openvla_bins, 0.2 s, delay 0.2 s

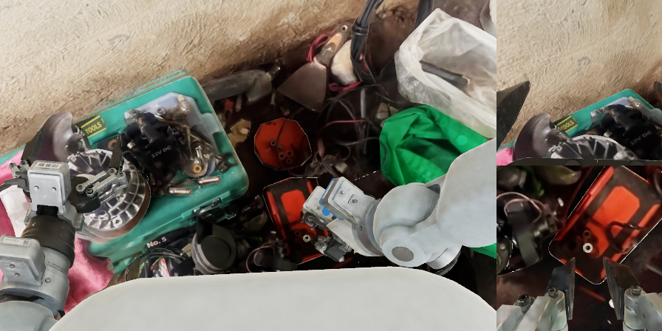R 114 112 1112, -29 14 95, 53 -80 28, 27. L -220 -45 898, 9 -81 57, 100 8 -5, 101. Camera 1207, 0 -32 -95

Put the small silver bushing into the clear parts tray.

128 130 132 128 128 128 65 128 128 128 128 128 128 255
